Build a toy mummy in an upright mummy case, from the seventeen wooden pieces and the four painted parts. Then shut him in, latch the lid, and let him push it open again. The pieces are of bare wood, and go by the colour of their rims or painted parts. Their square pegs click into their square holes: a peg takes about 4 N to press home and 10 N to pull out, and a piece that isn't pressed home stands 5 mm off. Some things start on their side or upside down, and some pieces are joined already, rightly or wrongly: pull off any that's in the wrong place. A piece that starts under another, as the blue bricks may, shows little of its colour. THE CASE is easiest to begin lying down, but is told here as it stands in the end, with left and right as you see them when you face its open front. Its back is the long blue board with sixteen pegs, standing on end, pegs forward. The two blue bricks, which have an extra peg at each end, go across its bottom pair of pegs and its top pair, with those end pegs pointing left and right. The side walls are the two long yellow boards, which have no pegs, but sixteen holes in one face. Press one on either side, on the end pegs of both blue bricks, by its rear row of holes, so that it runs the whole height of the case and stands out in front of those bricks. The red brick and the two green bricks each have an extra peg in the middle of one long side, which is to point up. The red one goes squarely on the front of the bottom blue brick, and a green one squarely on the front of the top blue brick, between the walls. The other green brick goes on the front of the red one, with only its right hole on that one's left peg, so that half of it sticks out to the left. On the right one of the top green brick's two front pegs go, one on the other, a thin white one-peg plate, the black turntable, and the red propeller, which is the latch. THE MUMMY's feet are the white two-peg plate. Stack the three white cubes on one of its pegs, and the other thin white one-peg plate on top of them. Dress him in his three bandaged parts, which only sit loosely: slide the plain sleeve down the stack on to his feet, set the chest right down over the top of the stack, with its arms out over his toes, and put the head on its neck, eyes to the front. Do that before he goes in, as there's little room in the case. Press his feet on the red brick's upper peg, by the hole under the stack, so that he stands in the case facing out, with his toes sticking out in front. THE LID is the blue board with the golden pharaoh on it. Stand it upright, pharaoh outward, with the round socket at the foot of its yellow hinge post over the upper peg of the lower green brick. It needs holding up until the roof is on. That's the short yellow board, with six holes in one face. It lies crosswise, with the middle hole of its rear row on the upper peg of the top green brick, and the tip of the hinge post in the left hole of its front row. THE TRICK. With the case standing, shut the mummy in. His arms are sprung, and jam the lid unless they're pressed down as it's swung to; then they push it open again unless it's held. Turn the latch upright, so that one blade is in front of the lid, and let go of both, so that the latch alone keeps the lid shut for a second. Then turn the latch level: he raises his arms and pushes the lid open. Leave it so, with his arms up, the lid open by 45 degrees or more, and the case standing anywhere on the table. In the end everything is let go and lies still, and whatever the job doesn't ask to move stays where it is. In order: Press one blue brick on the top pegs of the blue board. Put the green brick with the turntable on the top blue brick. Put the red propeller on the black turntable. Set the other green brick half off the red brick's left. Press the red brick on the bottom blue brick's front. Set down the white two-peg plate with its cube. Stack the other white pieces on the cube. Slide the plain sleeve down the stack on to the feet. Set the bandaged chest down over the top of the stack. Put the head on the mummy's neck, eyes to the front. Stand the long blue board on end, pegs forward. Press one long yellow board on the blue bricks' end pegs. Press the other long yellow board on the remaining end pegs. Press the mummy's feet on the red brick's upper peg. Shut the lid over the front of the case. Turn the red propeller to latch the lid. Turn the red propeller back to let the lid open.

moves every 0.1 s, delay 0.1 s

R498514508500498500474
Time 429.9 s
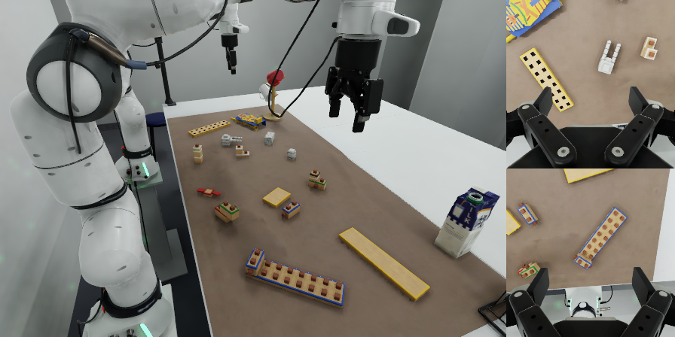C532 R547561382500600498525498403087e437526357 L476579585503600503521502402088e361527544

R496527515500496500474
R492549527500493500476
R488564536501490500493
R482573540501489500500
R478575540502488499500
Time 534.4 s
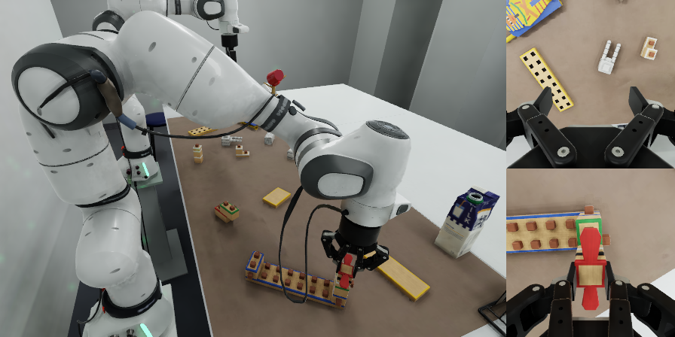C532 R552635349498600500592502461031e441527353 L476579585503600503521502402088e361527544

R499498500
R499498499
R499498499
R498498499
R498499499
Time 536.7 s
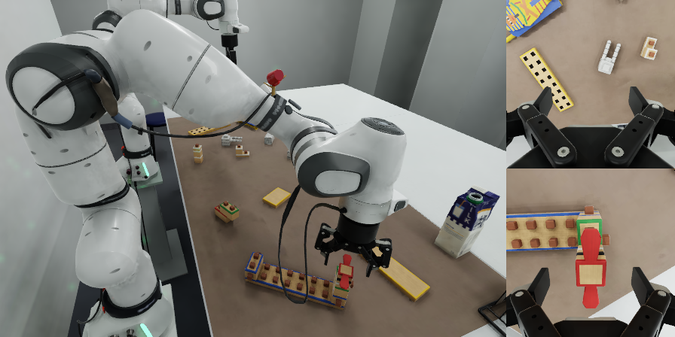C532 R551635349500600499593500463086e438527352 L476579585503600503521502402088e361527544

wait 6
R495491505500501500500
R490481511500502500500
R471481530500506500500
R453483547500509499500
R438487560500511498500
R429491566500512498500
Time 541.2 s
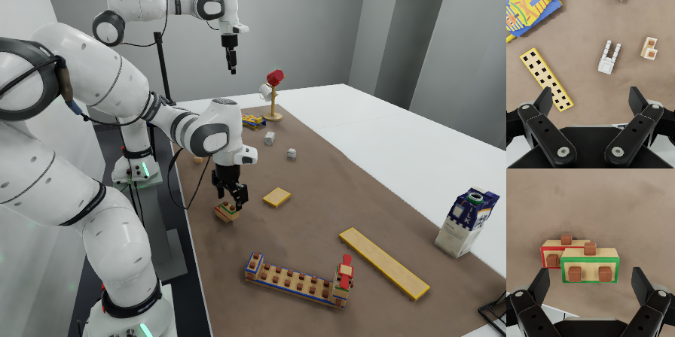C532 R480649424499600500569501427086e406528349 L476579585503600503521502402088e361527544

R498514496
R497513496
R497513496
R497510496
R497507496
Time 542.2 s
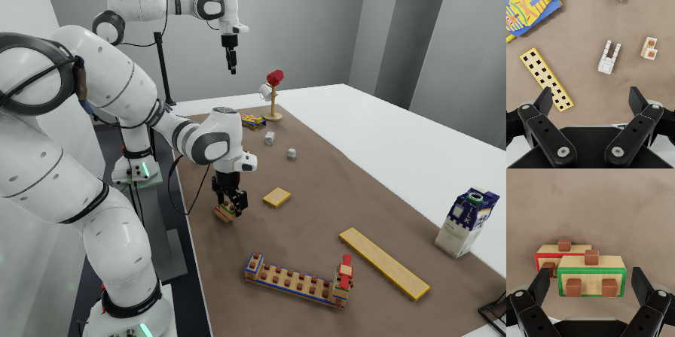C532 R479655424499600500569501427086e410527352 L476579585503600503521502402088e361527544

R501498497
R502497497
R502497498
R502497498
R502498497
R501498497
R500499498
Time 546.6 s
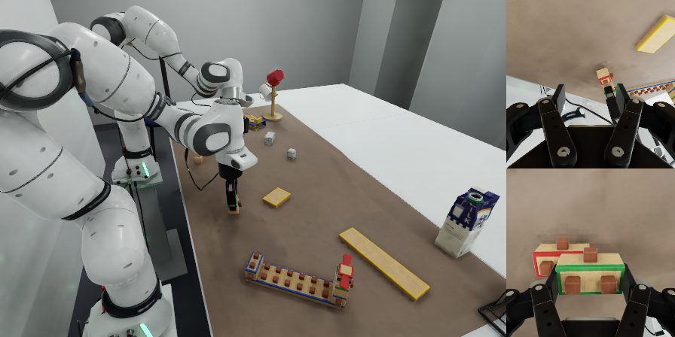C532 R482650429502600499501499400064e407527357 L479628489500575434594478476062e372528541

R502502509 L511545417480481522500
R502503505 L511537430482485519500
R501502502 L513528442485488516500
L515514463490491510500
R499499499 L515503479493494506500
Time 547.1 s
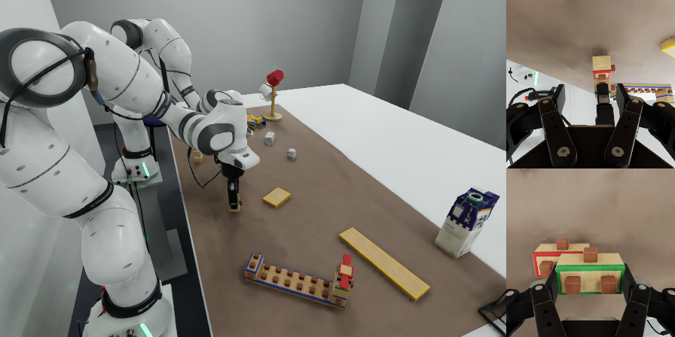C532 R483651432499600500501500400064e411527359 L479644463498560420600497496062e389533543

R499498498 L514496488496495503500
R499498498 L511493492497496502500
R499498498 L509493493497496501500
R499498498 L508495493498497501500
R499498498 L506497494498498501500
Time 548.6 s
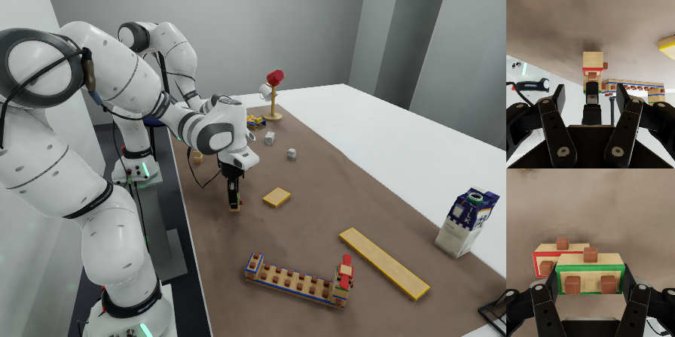C532 R483651431500600500501500400064e410527358 L483644459500556417600501500062e395535544

hold
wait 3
R499504501 L499512492
R500509501 L499524483
R500512501 L500533476
R501512502 L501531477
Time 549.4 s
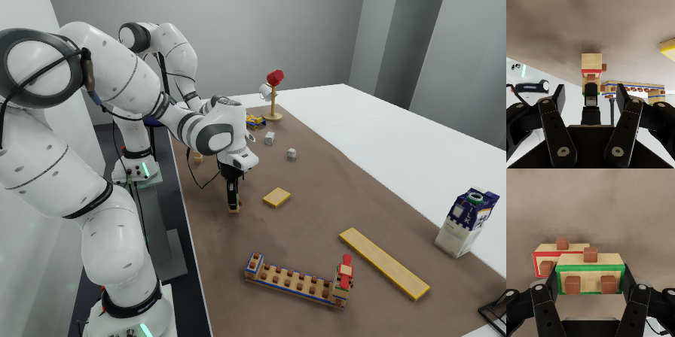C532 R482652430500600500501500400064e410527358 L482648457500557418600501501062e397536544

R502510503 L503528476
R502508505 L505523478
R503507506 L505519479
R503506506 L505516481
R503506506 L504513483
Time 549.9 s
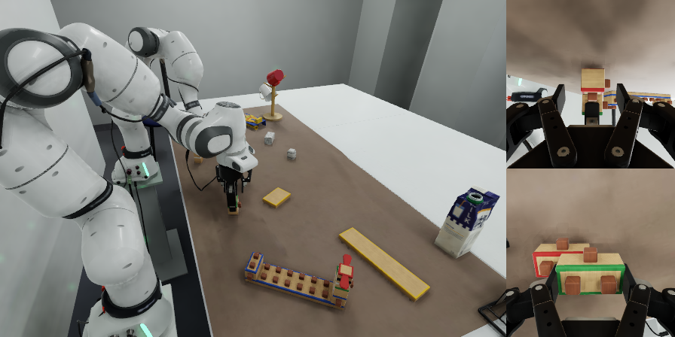C532 R482653430500600500501500400064e410527358 L482656450499557418600502500062e405541543

R502506505 L504511486
R502506504 L504509487
R501504503 L503509488
R501501502 L503509489
L503510489
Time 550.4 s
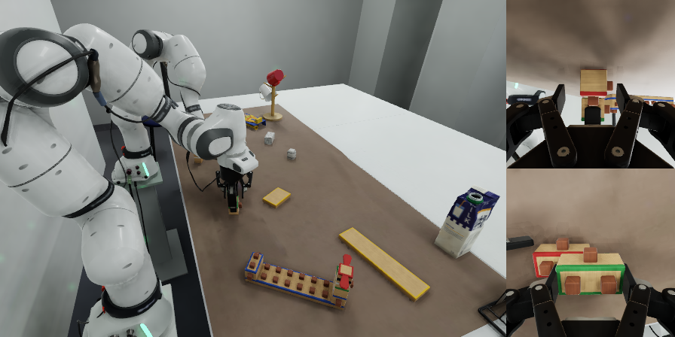C532 R482654431500600501501501400064e412527359 L482659446499556417600502500062e408543542

L503508491
L503506493
L503504495
L503503496
L502503496
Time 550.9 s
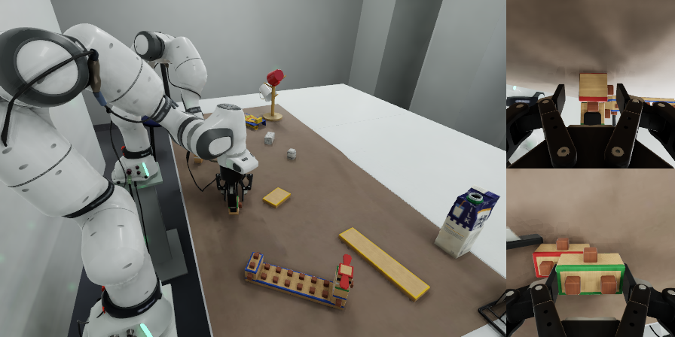C532 R482654431500600501501501400064e412526359 L482660445499556417600502500062e410544541

L501503498
L501502499
hold
L501500502
hold
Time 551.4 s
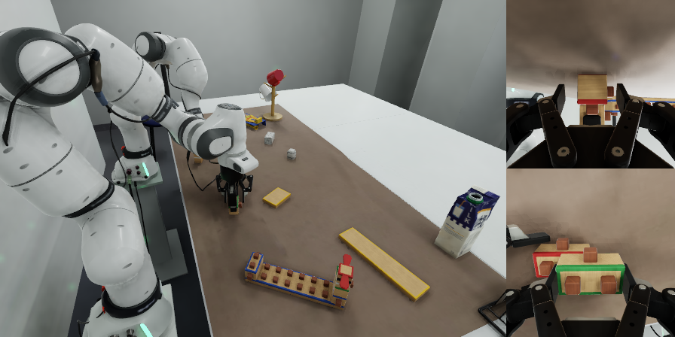C532 R482654432500600501501501400064e412526359 L483661444500556417600501500062e410545541

hold
hold
hold
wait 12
L499499500500500500460
L499499500500500500460
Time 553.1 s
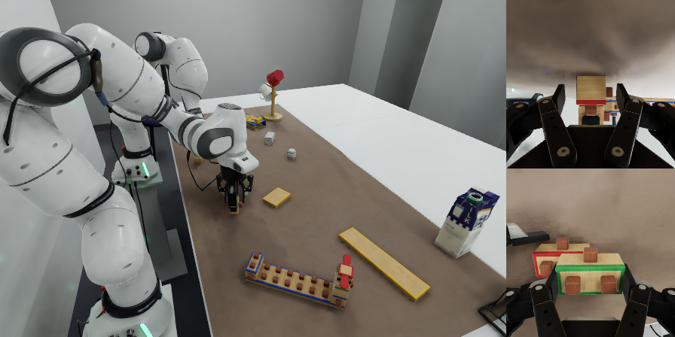C532 R482654432500600500501500400064e412526359 L483661444500556417600501500061e410545541

L500499500500500500460
L500499500500500500460
L499499500501500500468
L499499500501500500468
L499499500501500500468
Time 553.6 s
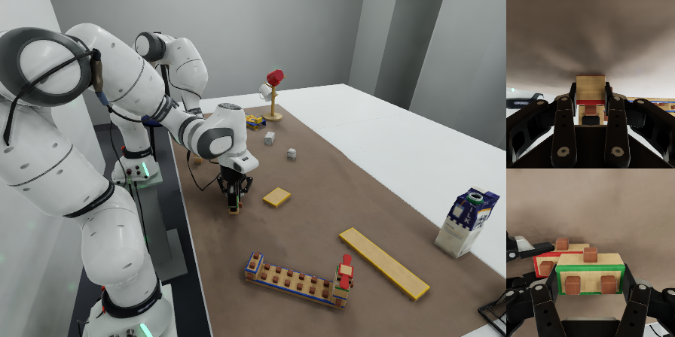C532 R482654432500600500501500400064e412526359 L483661444500556417600501500032e410545541

hold
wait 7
R501498499 L498507503
R501495499 L496514505502500501490
R501490499 L495517505
R501486499 L494521507
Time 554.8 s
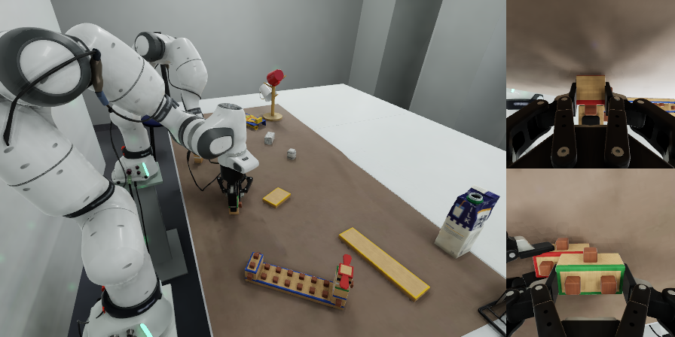C532 R482654431499600500501500400064e412526359 L483661443500557418600501500032e410545541

R502482500 L495522508503500501490
R503479501 L495523509503499501490
R503476501 L496524510503499501490
R504477502 L496524511503499501490
R504475502502500498490 L497524511503499501490
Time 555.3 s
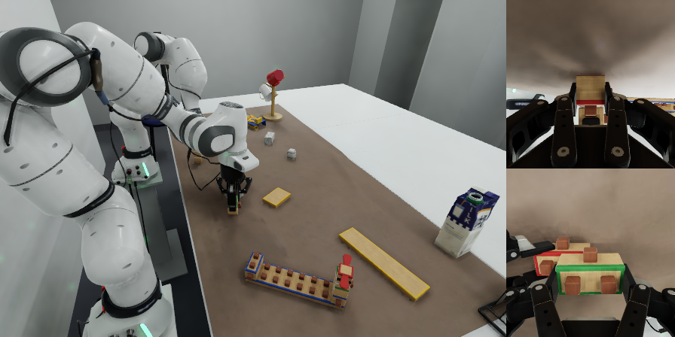C532 R482653431497600498501498400064e412526359 L482661443499557418600501499032e410545540

R505473502503500497490 L497525511503499501490
R505470503503500497490 L497525512503499501490
R505469503503500497490 L497526512503499502490
R505470503503500497490 L497527512503499502490
R505472504503500496490 L497528513503499502490
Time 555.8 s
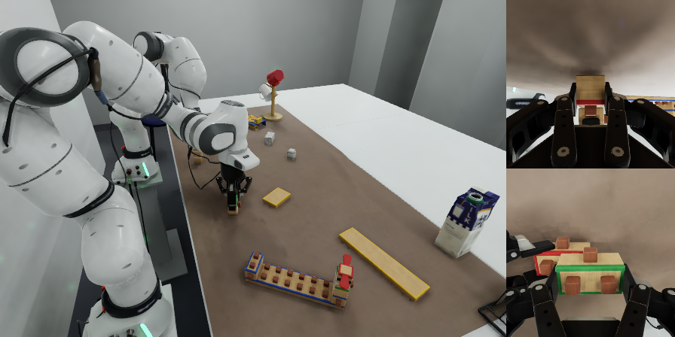C532 R481652430496600497500497400064e412526359 L482660442499557418600500499032e410545540

R505473504504500496490 L497529513503499502490
R505474504504500496490 L497530514503499502490
R505474504504500496490 L497530514503499502490
R505475505504500496490 L496531514503498503490
R504478505504499497490 L495534515503498503490
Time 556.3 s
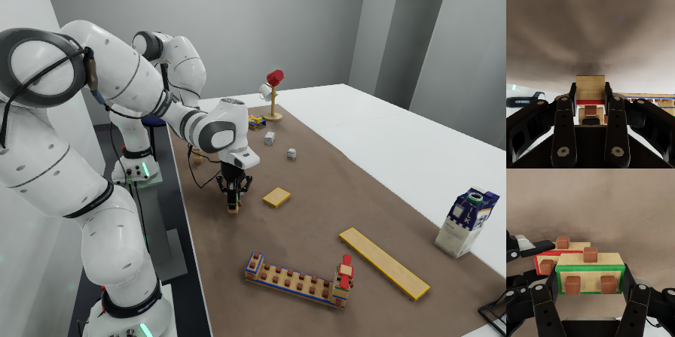C532 R482650430497600497500497400064e410527358 L482658442500556417600499499032e409544540

R503482506503499497490 L494538516504498504490
R502488506503499498490 L493541517504498504490
R501493506 L493544517505499504490
R501497506 L492546518505499504490
R500499505 L492548518505499504490
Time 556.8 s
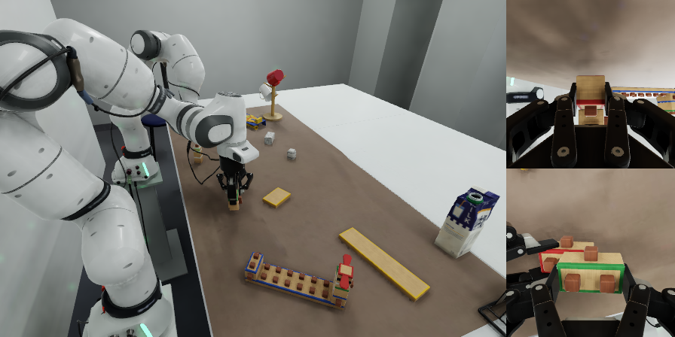C532 R483646430500600499500499400064e406527356 L483655441500555417600498499032e407543540

R500499505 L491548518505499504490
R500499505 L491548518505499504490
R500499505 L494536514503499504490
R500499505 L497523511502499503490
R500500505 L497523511502499503490
R499501505 L496525510501499503490
R497504504 L494529509501499504490
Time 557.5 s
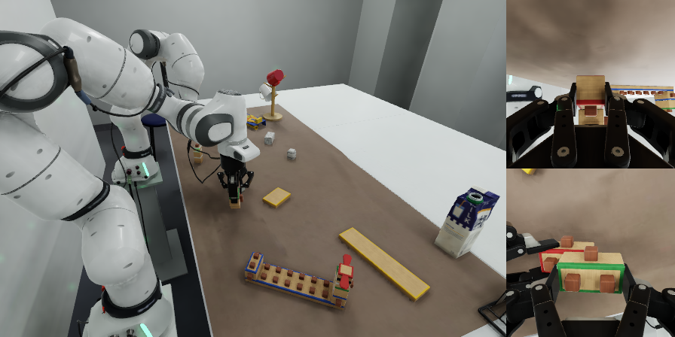C532 R484644430501600500501500400064e406527355 L484653442502555417600497500032e407542540

R496506503 L493530509501499504490
R496506503 L493531508501499504490
R496506503 L493531508502499504490
R497506503 L494531508502499504490
R497506502 L494531508502499504490
R499505501 L497517504501500502490
R500503500 L500503500500500500490
R500503500498500500490 L500503500
R500504499496500500490 L499504499
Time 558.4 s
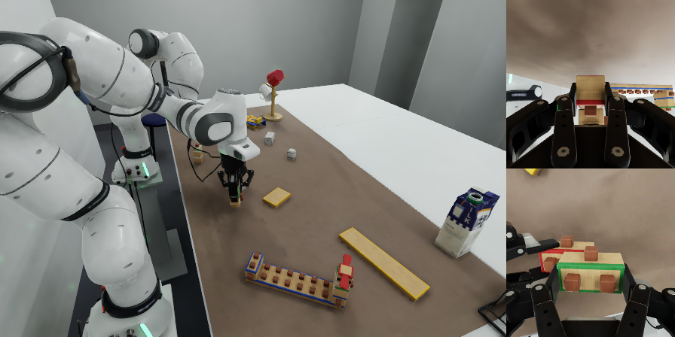C532 R484643431501600501501501400064e406528355 L485652443502556417600496500032e406542540

R498506498493500501490 L498507498
R497508497491500501490 L497510496
R498509496489501501490 L497512496
R498511496488501501490 L497513496
R498513496492501502490 L497515496
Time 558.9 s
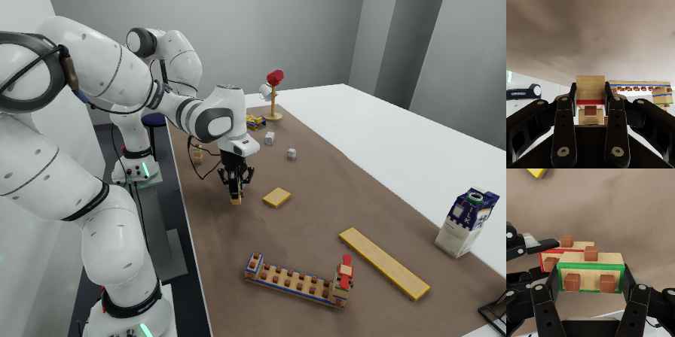C532 R484641432502600498501498400064e405528355 L485650443503556417600495500032e404541540

R499515497497500502490 L498516497
R499516496501500502490 L498517497
R499516496504500502490 L498517497
R499516496500500502490 L498518497
R498514496496500501490 L497518496
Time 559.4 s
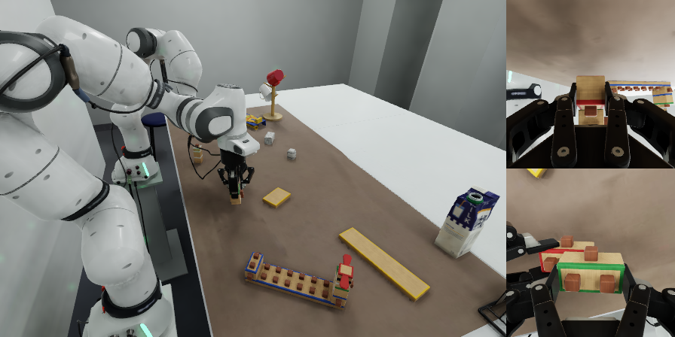C532 R484641432501600500501500400064e405528356 L485650443503556417600495500032e404541540

R498513496492501501490 L497518496
R498513496489501501490 L497519496
R498513496492501501490 L497519496
R498514496496501501490 L497520496
R499515496499500502490 L498520497
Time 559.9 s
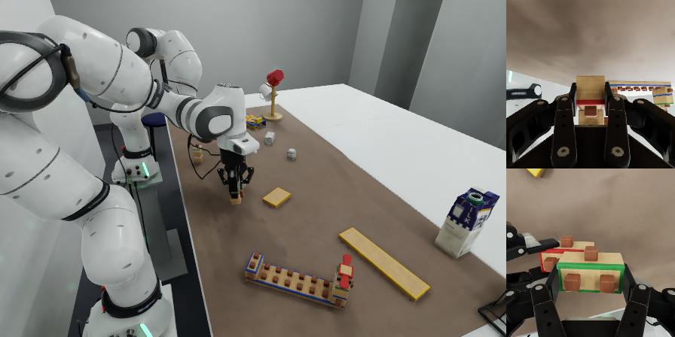C532 R484641432502600498501498400064e405528356 L485650443503556417600496500032e404541540

R499515496501500502490 L498520497
R499515496499500502490 L498521497
R499514496497500501490 L498521496
R499514496496501501490 L498521496
R499514496496501501490 L498521496
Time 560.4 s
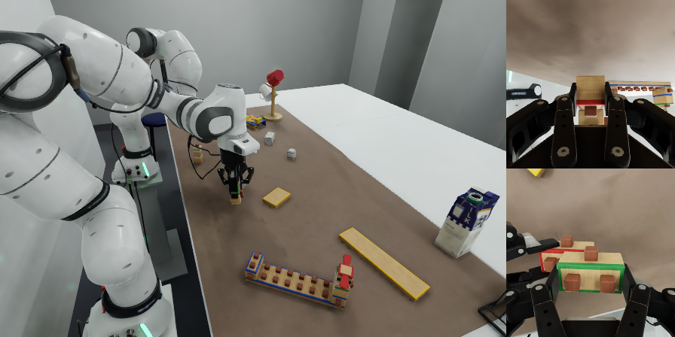C532 R484641432501600499501499400064e405528356 L485650443503556417600496500032e404541540

R499514496496501501490 L498521496
R499514496496501501490 L498521496
R499514496496501501490 L498521496
R499514496496501501490 L498521496
R499514496496501501490 L498521496
R499514496496501501490 L498521496
R499522495498501501490 L498528498
R499528495 L498534499500500503490
R499533494499501501490 L498538500500500504490
R499536493500501501490 L498541500500500504490
R499532492 L498538499500500504490
R499531491 L499536499
R500529490 L500534498
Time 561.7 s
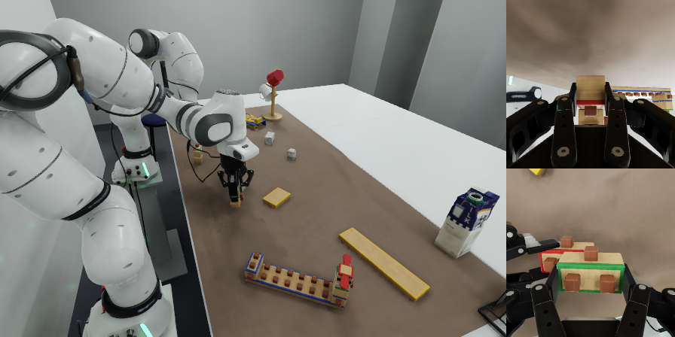C532 R484645432502600501502501400064e407527356 L484654444502556417600498501032e406542540

R500529490499501502490 L500534499
R500530490 L500535499500501502490
R500531489 L500536499
R500528488 L501534498
R500526488498501502490 L501531498
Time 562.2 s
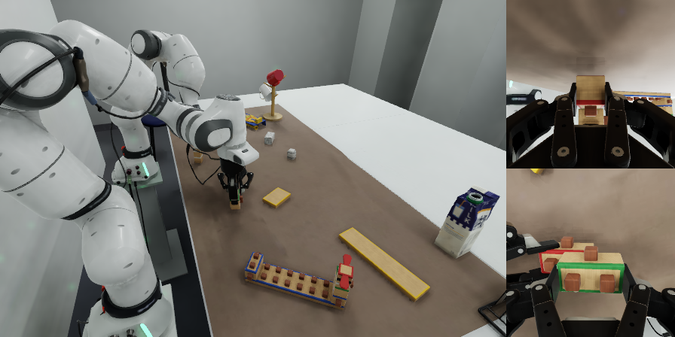C532 R483648433502600503502503400064e408527357 L484657444501556417600500502032e408543541

R500523487497501502490 L501529497
R500522487497501502490 L501527497
R500521487497501502490 L501527497
R500521487497501501490 L501527497
R500520487497501502490 L501526497
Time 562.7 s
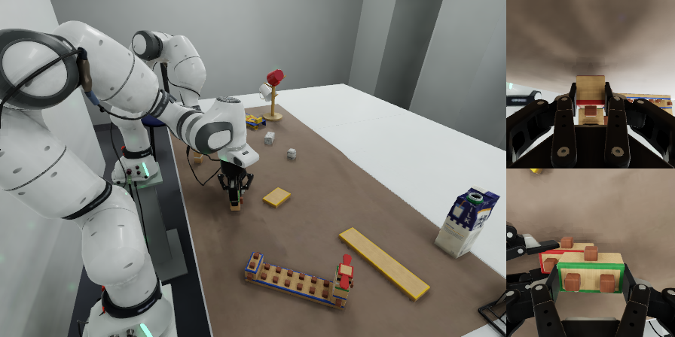C532 R484650433502600503502503400064e409527357 L484658444501557418600500502032e409544541

R500517488497501502490 L501523497
R500511489497501501490 L501518499
R501505492 L502512501
R500504493 L501512503
R500504493 L501512503
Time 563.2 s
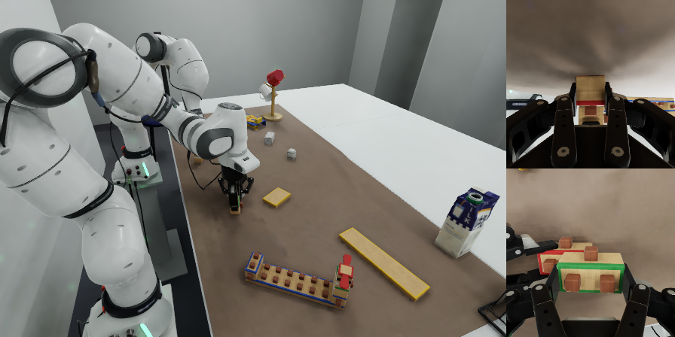C532 R483653431500600503501503400064e411527358 L484661443500556417600500500032e411546540

R499502497499500500490 L500505501500500501530
R498500500500500500490 L500498500500500500530
L500498500500500500530
L500497500500500500522
R498499500 L501492505500500500509
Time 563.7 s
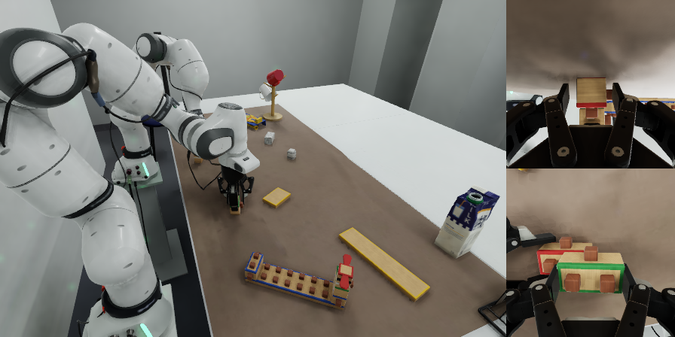C532 R483653431500600503501503400064e411527358 L484662443500556417600500500058e412546541

R498497500 L501488510
R498495500 L501482520
R498492500 L500475529
R498489500 L498461538
R498485500 L493450545
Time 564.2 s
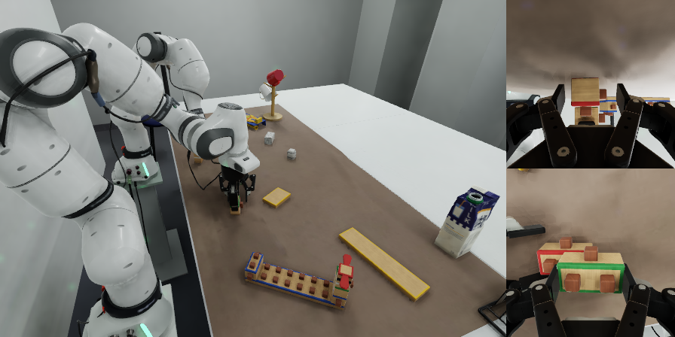C532 R484653431500600503500503400064e411527358 L486661446501555417600499501062e410545542

R498482500 L488441548
R497479500 L483437548502500503500
R497480502 L481452536503500503500
R497482502 L480470525504500504500
R497484503 L480485515504500504500
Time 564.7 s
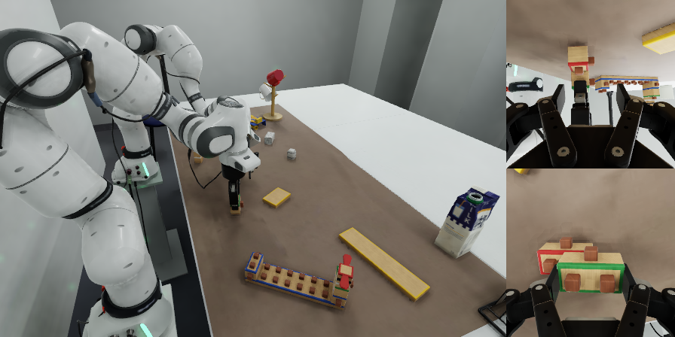C532 R484651431500600503500503400064e410527358 L488644459502553416600496500062e399537545

R496486503 L482494509503500505500
R496487503 L484496508502500505500
R496487503 L486495507502500504500
R497488503 L489493507502500503500
R497491502 L492493507
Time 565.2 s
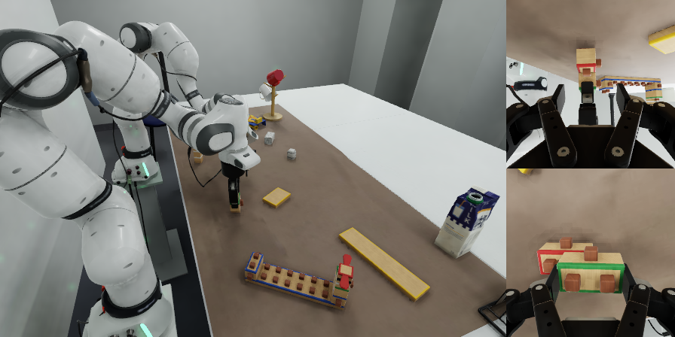C532 R484649431500600503500503400064e409527357 L485642460500555417600499500062e395535544

R497496501 L495494505
R498500501 L497497502
R498502501
R499503500 L501502498
R499503500 L502502498
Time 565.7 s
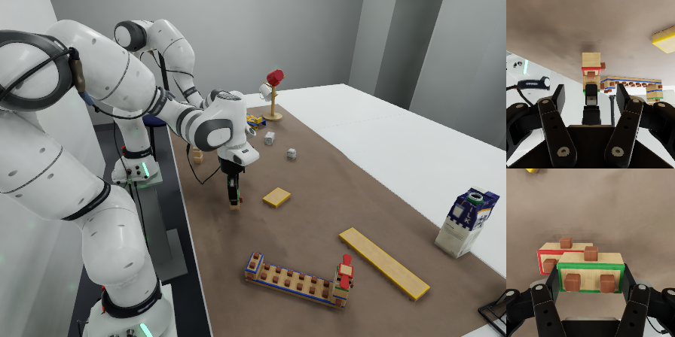C532 R483647432501600503501503400064e407527356 L483640462500557418600500500062e392533544

R499503500 L502502498
R499503500 L502502498
R499503500 L502502498
R499503500 L502502498
R500503500 L502502498
R500502501 L502502498
L503502498
R500501502 L503501498
R500501502 L503501499
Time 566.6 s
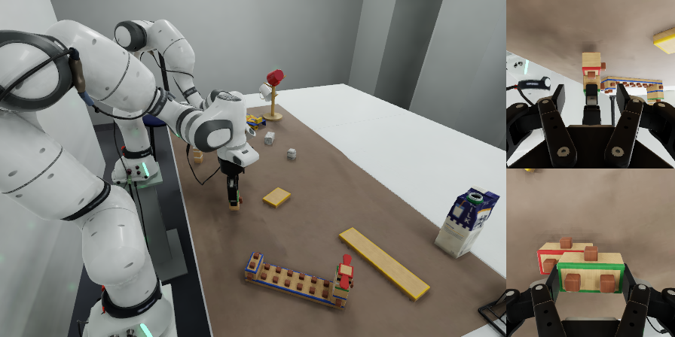C532 R483647431500600503501503400064e407527356 L483641462500556417600500500062e392534544

R501501502 L504500499
L504499499
L503499499
L502499500
hold
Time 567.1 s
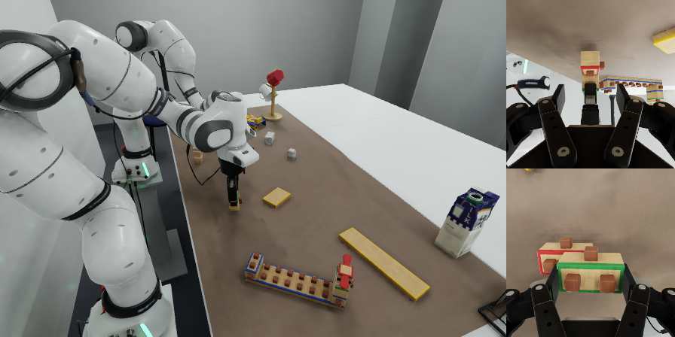C532 R483648431500600503501503400064e408527356 L483641462500556417600500500062e393534544

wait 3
R500502499496500501490
R499505499491500501490
R499507499489500501490
R501508499488500500490
R504508499490501499490
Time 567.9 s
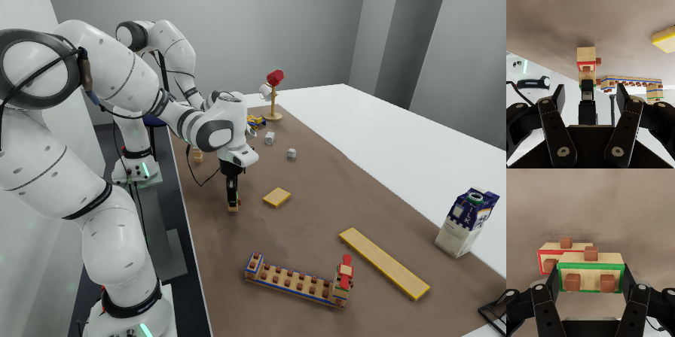C532 R481650432499600498502498400064e410527358 L484641462500556417600500500062e393534544

R506508497493502499490
R506505496494502498490
R507502496495502498490
R507499496495502497490
R506498496495502497490
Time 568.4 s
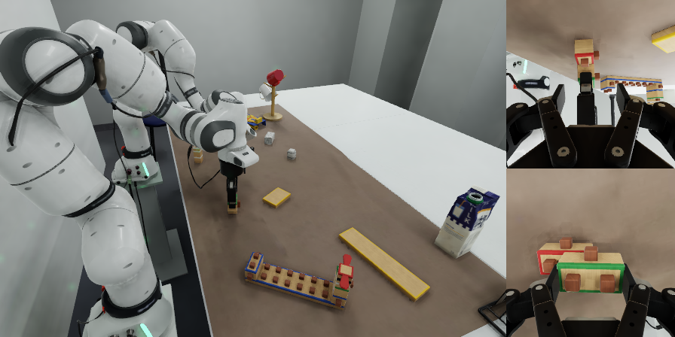C532 R481652432497600496502496400064e413526360 L484641462500556417600500500062e393534544

R506496496496502497490
R506495496496502497490
R506492495498502498490
R506490495500502498490
R506488494502502498490
R505486494505502498490
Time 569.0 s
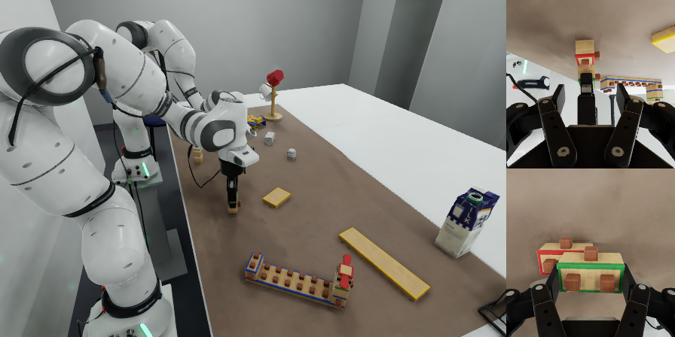C532 R482651433498600496502496400064e413526360 L484641462500556417600500500062e393534544

R504487494505501498490
R502489493503500497490
R499493492501500497490
R497495492
R497496493
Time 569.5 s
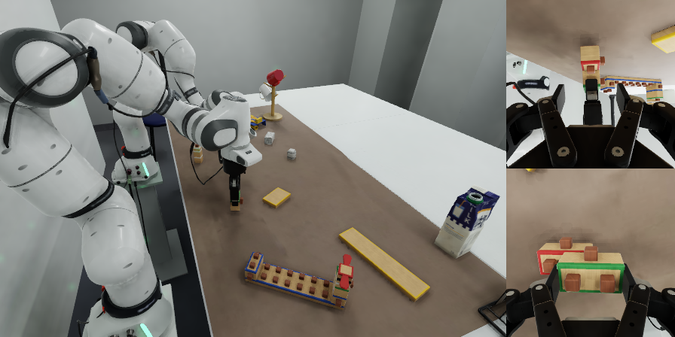C532 R484649433497600500501500400064e412526358 L484641462500556417600500500062e393534544

R497496493
R497496493
R498496495
R499498497
hold
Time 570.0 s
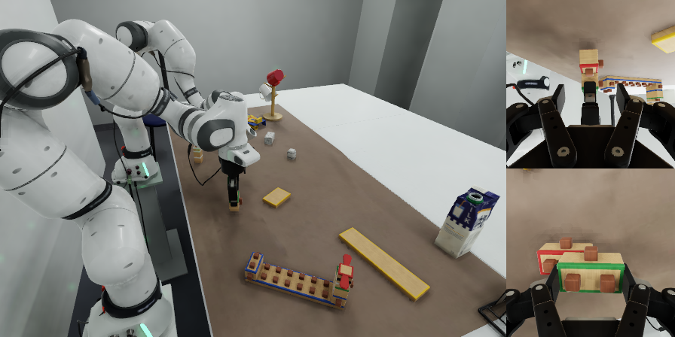C532 R483648431499600500500500400064e409527357 L484641462500556417600500500062e393534544

hold
R500502502
R500502502
R500502502
R500502502
R500502502
R500502502
R501501502
R501501502
R501501501
R501501502
R502500502
R502499502
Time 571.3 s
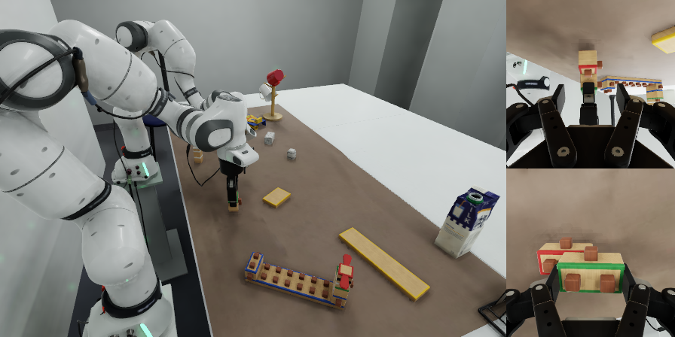C532 R482648431500600500501500400064e408527357 L484641462500556417600500500062e393534544

R502499502
R502498501
R502499501
hold
hold
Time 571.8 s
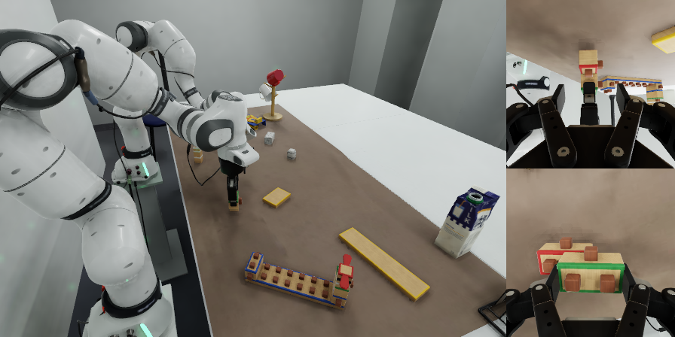C532 R483648431500600501501501400064e409527357 L484641462500556417600500500062e393534544

hold
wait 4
R498499500500506500490 L496505495497496500525
R497500501500512500490 L493510490493491500525
R495500503500522500490 L491513486491489500523
R493499505500529500490 L489515486491488501510
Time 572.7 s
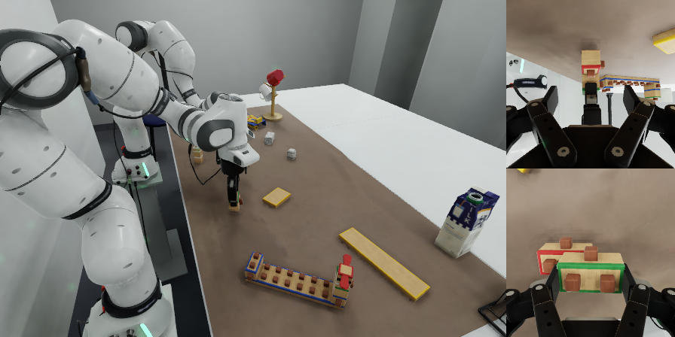C532 R483648431499600501494501400064e409527357 L482643460503554416600500504082e393534544

R492499506500533500490 L494510490493491501500
R492498505500535500490 L499504494495494501500
R492498504499535499490 L504499496497496500500
R492497504499536499490 L506497497497497500500
R492497503499536499490 L506497496497497500500
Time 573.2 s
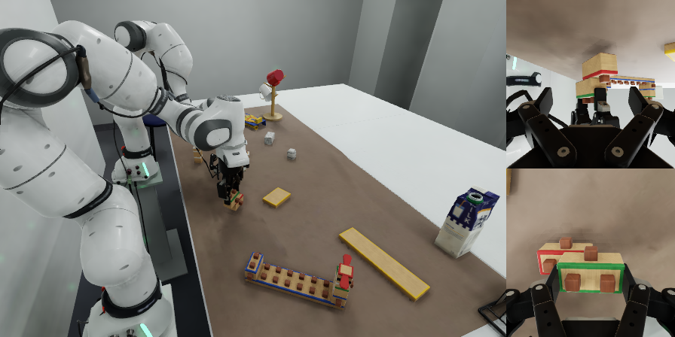C532 R480649435499600501451500413064e407527359 L479646458509550414599501510087e392534543

R492496503500536499490 L506497496497497500500
R492496502500536499490 L505498496498498500500
R492495501500536499490 L503499497
R493494500499536499490 L502500497
R493494500499536498490 L502500497
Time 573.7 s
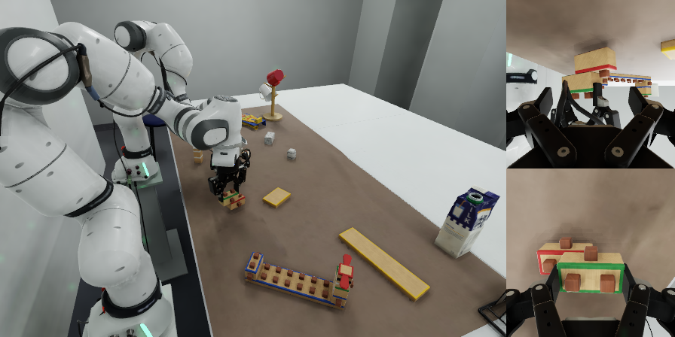C532 R478650437498600501421499439064e406528361 L480646458511548413599501513087e392534543

R493493499499536498490 L502500498
R492493499499536498490 L502500499
R493493498499530498490 L502500499
R495493496499524498490 L502500499
R497493495499516498490 L502501500
